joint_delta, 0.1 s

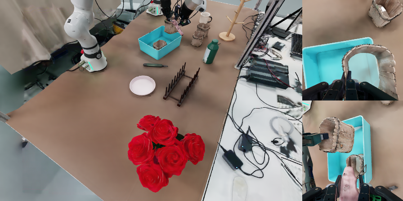R joints 21 28 6 -81 24 88 -48, 483 -150 293, -49 25 -84, 81 -24 -54, 34. L joints -66 23 5 -97 12 113 -131, 356 3 222, 16 20 -97, 90 -43 6, 3. Camera 826 -1098 776, -30 50 -81, 87 49 -2

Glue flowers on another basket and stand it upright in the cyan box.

R500500500500500500500466 L498566501558488451466497
